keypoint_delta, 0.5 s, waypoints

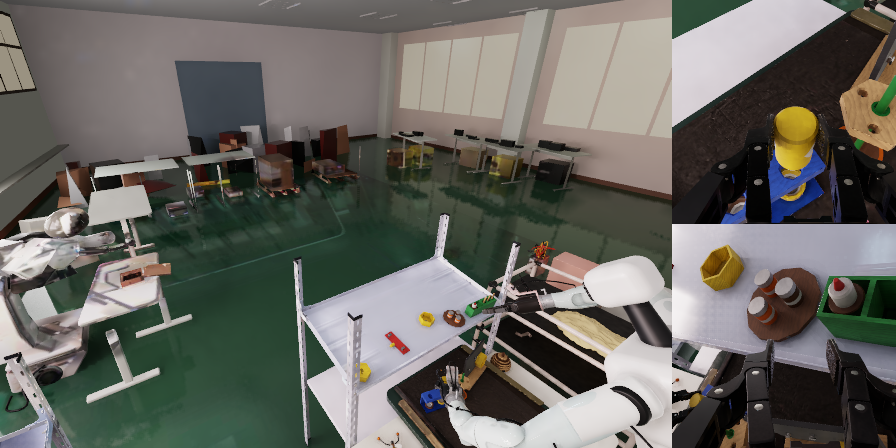R 733 1054 1262, -83 47 30, 51 42 75, 39. L 496 1261 1039, 16 50 85, 98 0 -19, 32. Camera 1421, 0 42 91, 100 0 0

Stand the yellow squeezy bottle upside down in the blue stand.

R504457556533564466500502500 L498499500467499506529499494
